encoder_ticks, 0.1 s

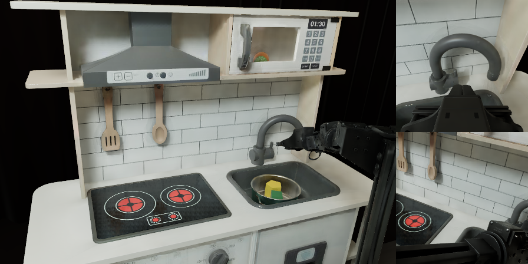R joints -32 4 20 77 18 -84, 388 -191 79, 88 -19 -44, -23 -97 -4, 0. Camera -210 351 410, 84 -40 -37, -42 -91 4
1681,2094,2274,2926,2252,1093,0

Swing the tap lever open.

1701,2134,2244,3085,2249,932,0
